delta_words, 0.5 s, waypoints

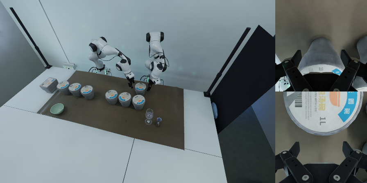R -54 1046 1057, 28 96 -7, -21 -1 -98, 88. L 124 1046 1014, -28 96 7, -23 0 -97, 88. Camera 1171, 0 74 68, 100 0 0

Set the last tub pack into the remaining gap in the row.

R right 30 down 48 near 8 tipaway 1 L left 30 down 47 away 8 tipaway 0
